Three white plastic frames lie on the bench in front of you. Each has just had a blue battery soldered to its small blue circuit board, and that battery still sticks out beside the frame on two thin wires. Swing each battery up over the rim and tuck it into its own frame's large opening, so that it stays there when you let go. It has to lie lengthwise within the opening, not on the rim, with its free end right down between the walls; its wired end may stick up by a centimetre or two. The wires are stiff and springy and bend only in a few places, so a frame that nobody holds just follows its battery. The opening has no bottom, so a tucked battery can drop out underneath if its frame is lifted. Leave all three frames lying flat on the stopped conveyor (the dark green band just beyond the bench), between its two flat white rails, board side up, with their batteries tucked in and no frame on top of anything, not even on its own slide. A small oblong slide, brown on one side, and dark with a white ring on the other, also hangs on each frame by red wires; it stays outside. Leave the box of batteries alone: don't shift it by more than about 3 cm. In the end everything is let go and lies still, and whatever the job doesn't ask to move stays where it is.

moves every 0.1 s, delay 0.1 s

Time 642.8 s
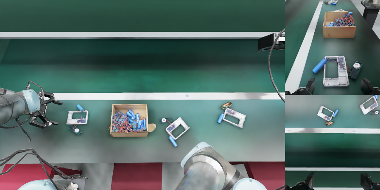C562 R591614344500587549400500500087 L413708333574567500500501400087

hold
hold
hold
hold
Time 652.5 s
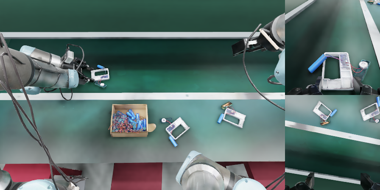C562 R578631355494592539403503478087 L438720391573567511518497402063

R416579523491473491500
R407583514491472490500
R425567508494478492500
R415573500494476490500
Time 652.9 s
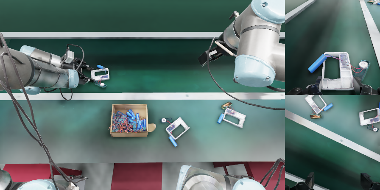C562 R558651362493595530411508455087 L438720391573567511518497402063

R411575491494475489500
R407578483495474488500
R410575477496475489500
R422565475497478490500
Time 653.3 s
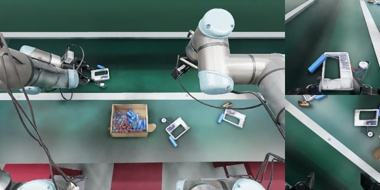C562 R537668360496597524423512437087 L438720391573567511518497402063

R441549478498484492500
R462532484499489495500
R478519490499494497500
R489510494499497499500
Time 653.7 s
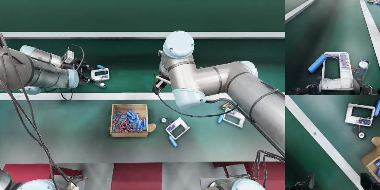C562 R521681355499598522434516426087 L438720391573567511518497402063

R494505497
R497503499
R499502499
hold
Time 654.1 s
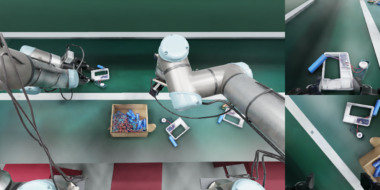C562 R519683354500598521436516425087 L438720391573567511518497402063

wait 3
R498499503
R492498511
R483496522498500500500
R471494537497500500500
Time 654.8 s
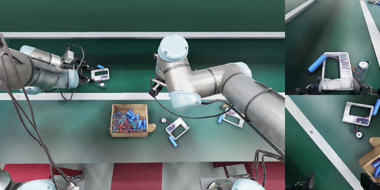C562 R519683355500598521436516425087 L438720391573567511518497402063

R459495550495499501500
R446498562494499501500
R434504570493499501500
R423511575492500501500
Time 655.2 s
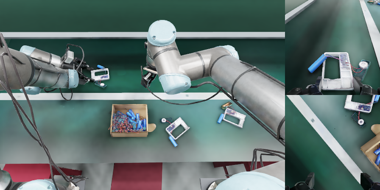C562 R510682365499598517436513424087 L438720391573567511518497402063

R414519577492500501500
R407528575491500501500
R402537570491500500500
R401546562491500500500
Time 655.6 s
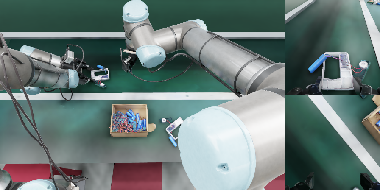C562 R490686383498599511436507423087 L438720391573567511518497402063

R402552553491500499500
R407555543492500499500
R415555533492500499500
R426552524493500499500
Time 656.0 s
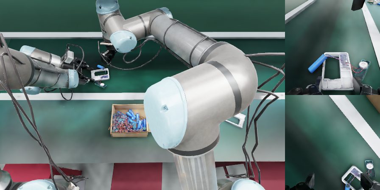C562 R466698397499600503436502423087 L438720391573567511518497402063

R440545516494500499500
R456534510496500499500
R472522505
R484513503
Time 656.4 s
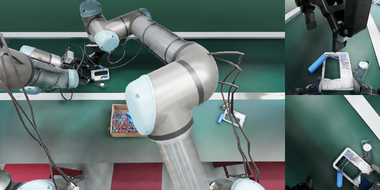C562 R451709401500600498436498423087 L438720391573567511518497402063

R492506501
R496503501
R498501500
hold
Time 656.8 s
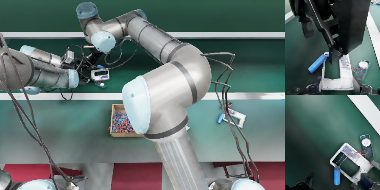C562 R448711402500600497436498423087 L438720391573567511518497402063

hold
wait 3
R499500500500501500460
R498501499500502500460
R498504499500502500460
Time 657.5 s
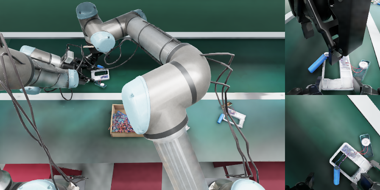C562 R448711401500600497436498423087 L438720391573567511518497402063

R499506499
R499508499500500500460
R500510500500500500472
R500512499500500500486
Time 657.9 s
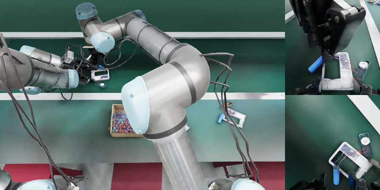C562 R447712401500600497435498424047 L438720391573567511518497402063

R500513499500500500487
R500515499500500500488
R501516499500500500494
R501514500500500500492
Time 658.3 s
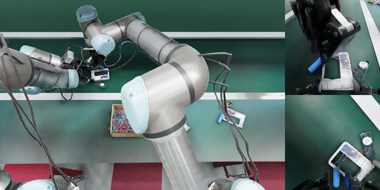C562 R447715401500600497435498424034 L438720391573567511518497402063

R501511500500500500492
R501507500500500500468
R501504500500500500470
R501503500500500500473
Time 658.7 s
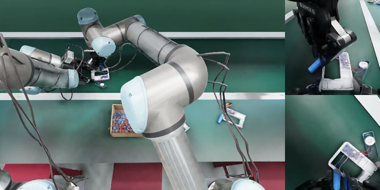C562 R447717401500600497435498424026 L438720391573567511518497402063

R501502500500499500474
R501501499500498502484
R501500499501496503487
R501499498503491508487
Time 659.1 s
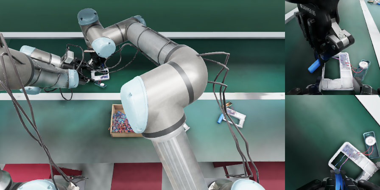C562 R447718401499600498435498424013 L438720391573567511518497402063

R501498498504486512487
R501497497506480515490
R501496496507477516490
R501496495508474515490
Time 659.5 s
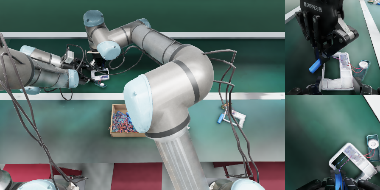C562 R447718401491600500444495417013 L438720391573567511518497402063

R501496494508472513490
R500496494507470511490
R500496493507469510490
R499496493505469508490
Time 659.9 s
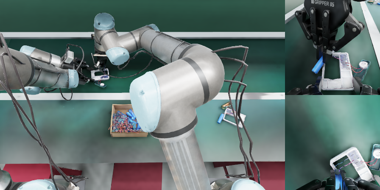C562 R447717400479598503465495407013 L438720391573567511518497402063

R499497493505468506490
R500498493504468502490
R500499493503468498490
R502500494503471491490
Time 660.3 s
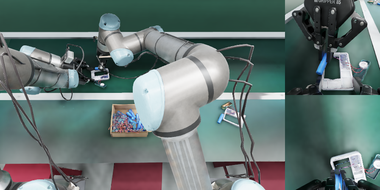C562 R447716399473596501491498400013 L438720391573567511518497402063

R503502495502473485490
R503504497501476480490
R504505498500477477490
R503504498499483482490
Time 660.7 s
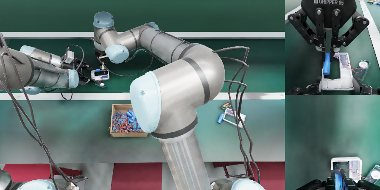C562 R448717398484599498514500401013 L438720391573567511518497402063

R502503498499488487490
R501501498499493493514
R500499499499497497513
R499498499500498499513
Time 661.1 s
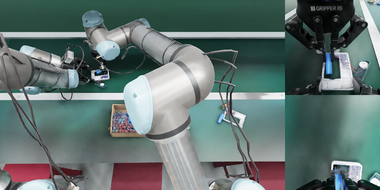C562 R449718398496600496525497403013 L438720391573567511518497402063

R499497499500499499513
R499487499500500500513
R499477500
R511458503500500500540
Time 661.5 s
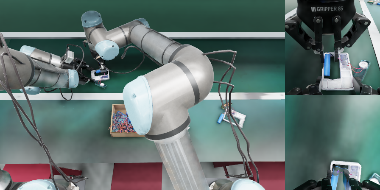C562 R449718397497600496526496403026 L438720391573567511518497402063

R524441506500500500540
R523449506500500500540
R519461505501500500540
R511476503501500500540
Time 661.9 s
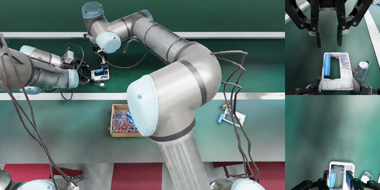C562 R453707398497600495526496403045 L438720391573567511518497402063

R506486502501500500534
R503492501500500500521
R502495501500500500520
R501496501500500500514
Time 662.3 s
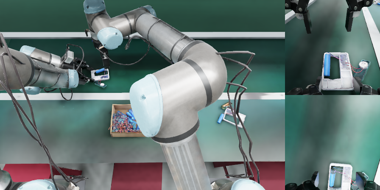C562 R455704398498600496526496403078 L438720391573567511518497402063

R500497501
R499498501
hold
hold
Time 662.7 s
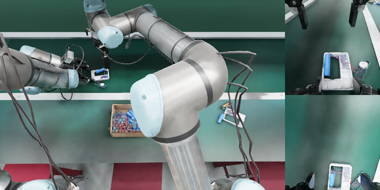C562 R455703399498600496526496403087 L438720391573567511518497402063

hold
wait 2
L500500500500500500517
L500500500500500500517
L500500500500500500522
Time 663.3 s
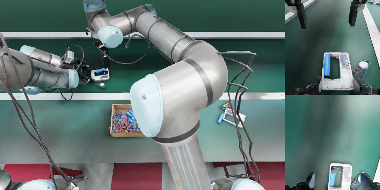C562 R455702399497600496526497403087 L438720391573567511518497402063

L500499500500500500522
L497489499500500500517
L494478499500500500507
L487460498
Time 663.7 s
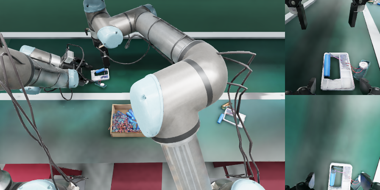C562 R455702399497600496526497403087 L438719391573567511518497402084

L481445497
L483436497
L487430498
L492446498
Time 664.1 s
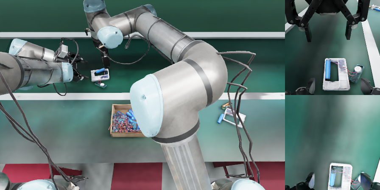C562 R455703399497600496526497403087 L435708390573567511518497402087

L496462499
L498478499
L499489499
L500495500
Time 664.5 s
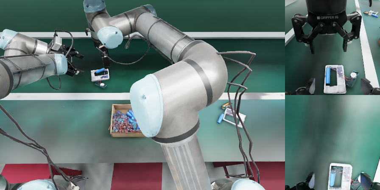C562 R455703399497600496526497403087 L433697390573567511518497402087

L500498500
hold
hold
hold
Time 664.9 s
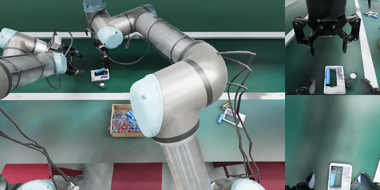C562 R455703399497600496526496403087 L433696390573567511518497402087

hold
R504500500500501500500
R513501500498505500500
R527503500496512500500
R544504499494520499500
R562506496491529499500
R579508491488537498500
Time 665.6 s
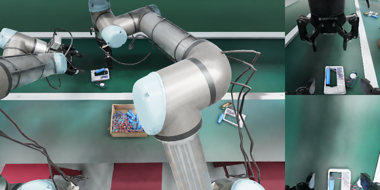C562 R460704399498600493517493402087 L433696390573567511518497402087

R593509485486545497500
R605510477483551496500
R613511468481557495500
R617511458478562494500
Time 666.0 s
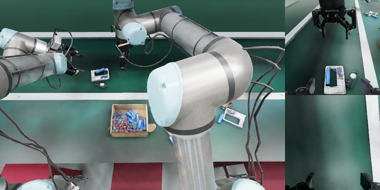C562 R482706396496598483482482403087 L433697390573567511518497402087

R617510448476566493500
R614509438474569491500
R608507429472571490500
R600506421471572490500
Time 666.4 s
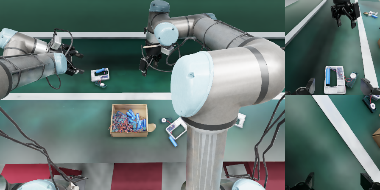C562 R511709385488594468435468431087 L433697390573567511518497402087

R589504416469572489500
R578502412468571489500
R565501411467568489500
R552499413467565490500
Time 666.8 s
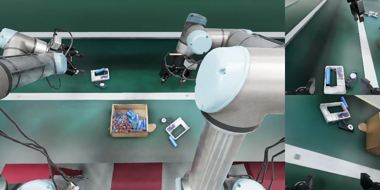C562 R534710366474586456407466489087 L433697390573567511518497402087

R540498416467561491500
R529497422469556492500
R520497430470550493500
R513496439473544494500
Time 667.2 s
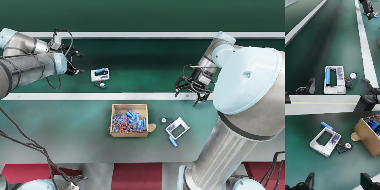C562 R545710346456576452413479545087 L433697390573567511518497402087

R508497449477537495500
R504497460481530497500
R502497472486521498500
R500498482491514499500
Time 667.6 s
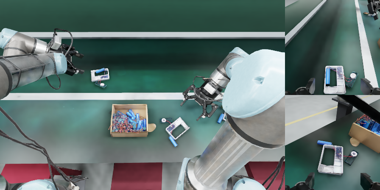C562 R548710332444569454433495574087 L433697390573567511518497402087

R500499490495508499500
R500499495498504499500
hold
hold
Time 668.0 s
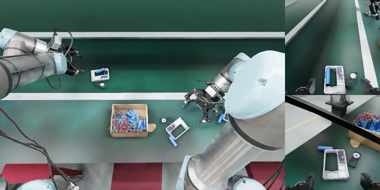C562 R548709329441567455439500579087 L433697390573567511518497402087

hold
hold
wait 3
R496505498500500501493
R493509496500499501493
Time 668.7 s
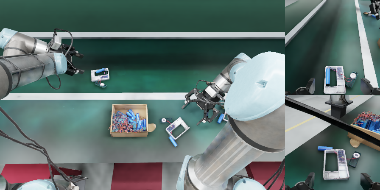C562 R548709329441567455440500580087 L433697390573567511518497402087

R490514493499499501493
R488517491
R487518490499498500500
R487519490
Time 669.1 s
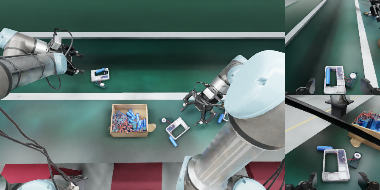C562 R547712328441567455439500579080 L433697390573567511518497402087

R489516491
R492516494
R495516496
R497512498
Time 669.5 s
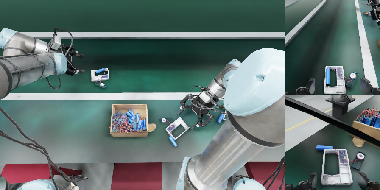C562 R544716326442567454438500579080 L433697390573567511518497402087

R498509498
R499505499500500500470
R499503499500500500470
R499501499500500500470
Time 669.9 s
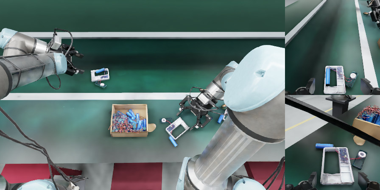C562 R544718325442567454438500579080 L433697390573567511518497402087

hold
R499498499500499500480
R500496499500499500487
R500474499500499500487
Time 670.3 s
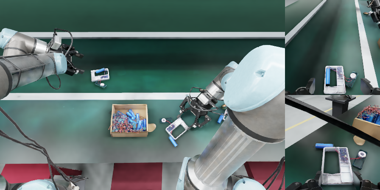C562 R544718325442567454438500579063 L433697390573567511518497402087

R500453500500500500487
R501435501
R500423501
R500437500
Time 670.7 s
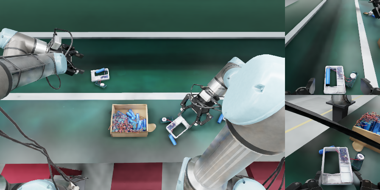C562 R543709325442567454438500579063 L433697390573567511518497402087

R500455500
R500474500
R501486500
R501493501
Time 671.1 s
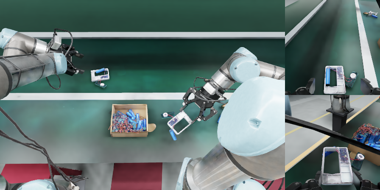C562 R543697325442567454438500579063 L433697390573567511518497402087

R501497501
hold
hold
R500502500
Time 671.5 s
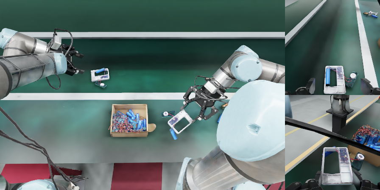C562 R544695325442567454438500579063 L433697390573567511518497402087

R500502500
R500502500
hold
hold
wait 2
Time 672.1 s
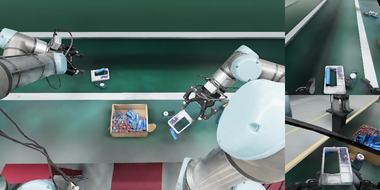C562 R544696325442567454438500579063 L433697390573567511518497402087

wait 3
R499501504500501500490
R498505517500505498490
R496511536501511497490
R493516559501519495490
R489521580502526494490
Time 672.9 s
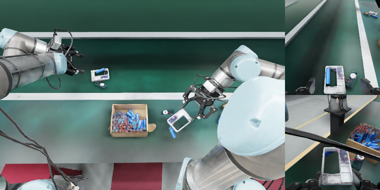C562 R543697329441568456441501581063 L433697390573567511518497402087

R486523597501531494490
R482524609501535496490
R480522614501536498490
R478519613500536501490
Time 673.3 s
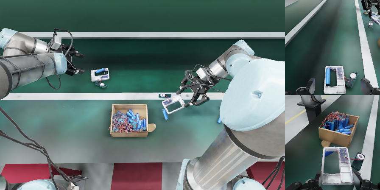C562 R540703350436571472463502593063 L433697390573567511518497402087

R477515607500534504490
R477511595499530506490
R479507578499525507490
R484504558499518506490
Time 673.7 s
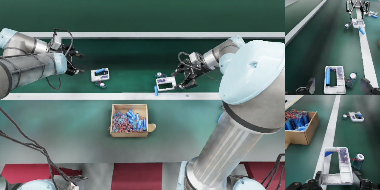C562 R534707375429570492490502600063 L433697390573567511518497402087

R489502537499512504490
R494500522500507502490
R497500512500504501490
R498499506
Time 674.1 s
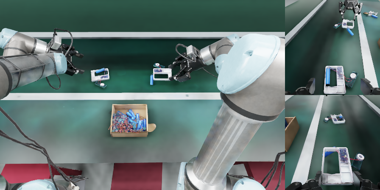C562 R531708386426567500502503600063 L433697390573567511518497402087

R499499504
R499499502
hold
hold
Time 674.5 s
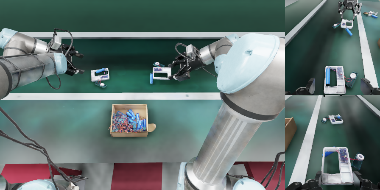C562 R530708387426567501504503600063 L433697390573567511518497402087

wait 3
R502505502
R502509504
R503513506
R504515506
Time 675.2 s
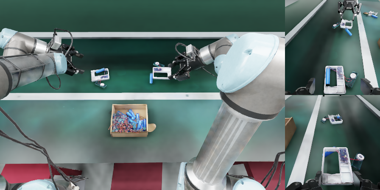C562 R530709388426567501504503600063 L433697390573567511518497402087

R504515506
R504514506
R503511505
R503510505
